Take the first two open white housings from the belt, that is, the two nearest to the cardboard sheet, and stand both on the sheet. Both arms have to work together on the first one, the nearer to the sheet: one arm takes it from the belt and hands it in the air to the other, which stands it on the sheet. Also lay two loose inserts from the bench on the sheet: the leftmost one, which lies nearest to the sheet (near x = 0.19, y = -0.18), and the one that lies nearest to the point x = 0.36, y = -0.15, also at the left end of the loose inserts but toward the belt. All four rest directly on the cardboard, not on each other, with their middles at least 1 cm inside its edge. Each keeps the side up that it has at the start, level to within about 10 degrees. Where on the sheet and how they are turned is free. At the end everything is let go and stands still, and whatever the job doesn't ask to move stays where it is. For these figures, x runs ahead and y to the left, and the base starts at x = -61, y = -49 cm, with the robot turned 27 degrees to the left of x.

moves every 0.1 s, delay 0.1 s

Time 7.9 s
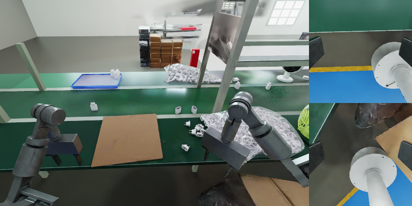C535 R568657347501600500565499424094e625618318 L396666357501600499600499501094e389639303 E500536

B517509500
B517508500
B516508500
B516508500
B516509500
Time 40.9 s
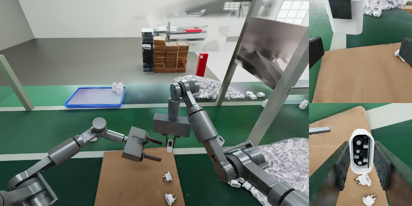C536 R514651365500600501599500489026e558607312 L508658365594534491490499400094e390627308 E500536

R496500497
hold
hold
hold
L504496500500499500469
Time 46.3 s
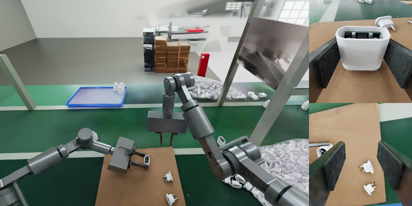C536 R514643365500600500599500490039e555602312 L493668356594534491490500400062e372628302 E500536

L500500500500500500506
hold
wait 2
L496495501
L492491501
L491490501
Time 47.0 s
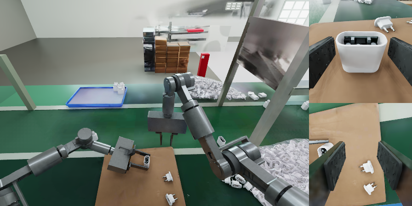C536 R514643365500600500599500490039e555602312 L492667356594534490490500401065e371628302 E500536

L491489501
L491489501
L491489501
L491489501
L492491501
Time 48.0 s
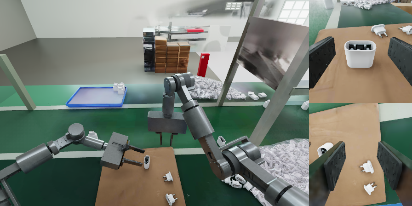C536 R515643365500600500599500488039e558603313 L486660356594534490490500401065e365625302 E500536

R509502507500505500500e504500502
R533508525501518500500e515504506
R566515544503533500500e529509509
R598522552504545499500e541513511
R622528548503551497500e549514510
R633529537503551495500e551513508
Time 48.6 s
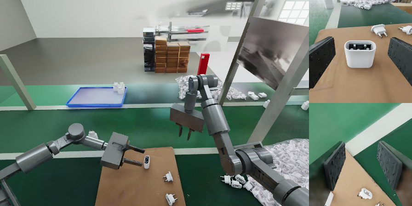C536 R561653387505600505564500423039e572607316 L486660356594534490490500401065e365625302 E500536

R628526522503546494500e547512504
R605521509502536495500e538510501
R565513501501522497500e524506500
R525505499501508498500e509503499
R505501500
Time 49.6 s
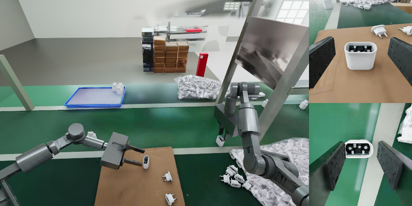C536 R599661392514599503523500403055e588611317 L486660356594534490490500401065e365625302 E500536

R498506503500500500506
R498506503
R499509502
R500511500
R499511500
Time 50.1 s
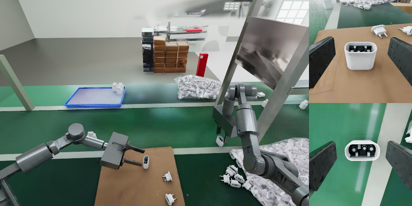C536 R599665393514599504523500403062e588612317 L486660356594534490490500401065e365625302 E500536

R499511500
R500509500
R500506500
R500504500
R500502500500499500480
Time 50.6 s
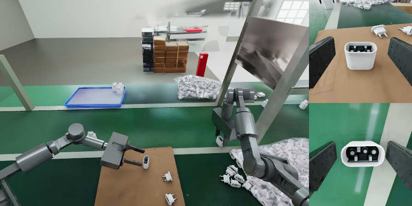C536 R599670393514599504523500403062e588613316 L486660356594534490490500401065e365625302 E500536

R500501500500499500480
R500500500500500500493
R500500500500500500494
R500500500500500500494
R500494500500500500504
R500488500
R500486500
R500486500
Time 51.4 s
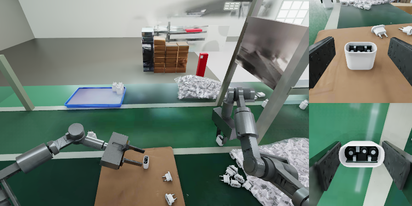C536 R599667393514599504524500403048e588612317 L486660356594534490490500401065e365625302 E500536

R500486500
R500490500
R500495500
hold
hold
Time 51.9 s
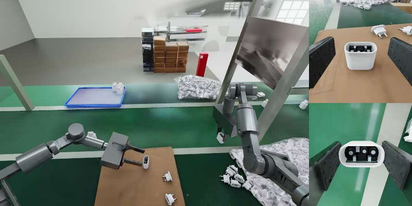C536 R598663393514599504524500403048e585612317 L486660356594534490490500401065e365625302 E500536

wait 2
R482501498500495500500e492502497
R435504489499481500500e470510489
R381506474499466499500e447518477
R347505453500456500500e433521465
R406502466500473500500e459512476
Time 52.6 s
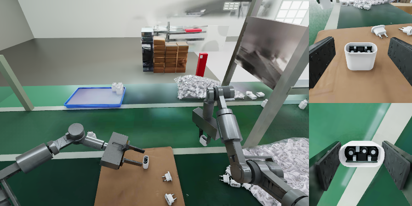C536 R550664381511599509567499426048e568616309 L486660356594534491490500400065e364625301 E500536

R413499458500474500500e463508476
R391495442500465501500e455509468
R415495449499474502500e464505474
R469498479500490501500e487502489
R494500496
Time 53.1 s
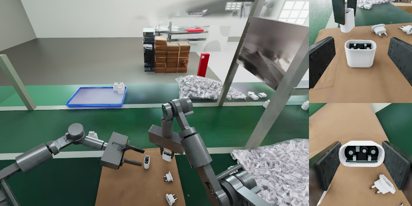C536 R515662362505599513590501457048e552620298 L486660356594534490490500401065e365625302 E500536

hold
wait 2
R501506500
R501512500
R500511500
R500506500e509502505
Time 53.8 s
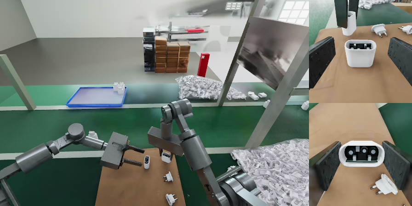C536 R516666361505599513590501456048e553622297 L486660356594534490490500401065e365625302 E500536

R500504500e511502507
R501503500500500499514
R501501500500501500512
hold
hold
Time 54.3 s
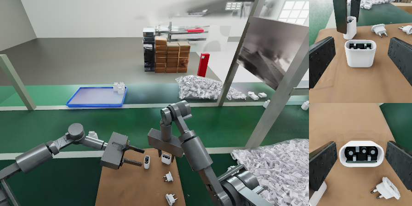C536 R516667361506599513590500456060e555622298 L486660356594534490490500401065e365625302 E500536

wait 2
R500494500
R500488500
R499486500
R499486500e505493511
R500485500e507492512
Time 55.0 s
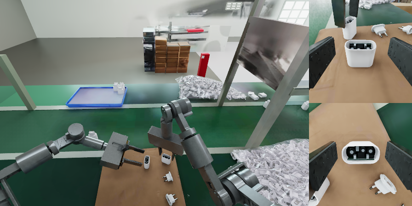C536 R515662361505599513590501456060e555620300 L486660356594534490490500401065e365625302 E500536

R501485501
R500486501
R500486500
R500492500
hold
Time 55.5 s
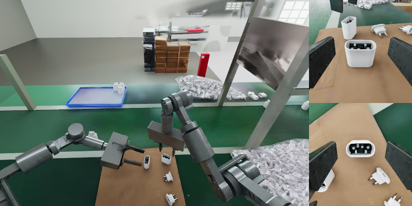C536 R516655362506599513590501456060e556617303 L486660356594534490490500401065e365625302 E500536

hold
hold
hold
hold
hold
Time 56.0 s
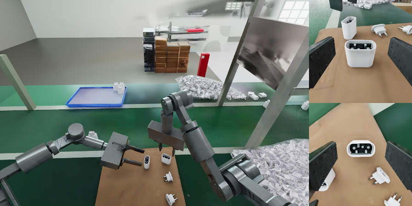C536 R516655362506599513590501456060e556617303 L486660356594534490490500401065e365625302 E500536

hold
hold
hold
hold
hold
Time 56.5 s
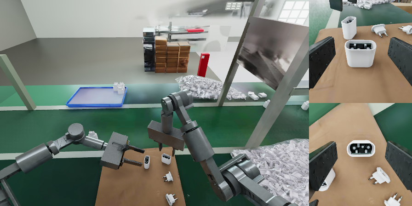C536 R516655362506599513590501456060e556617303 L486660356594534490490500401065e365625302 E500536

hold
hold
hold
hold
hold
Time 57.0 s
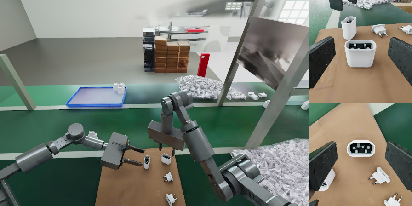C536 R516655362506599513590501456060e556617303 L486660356594534490490500401065e365625302 E500536

done
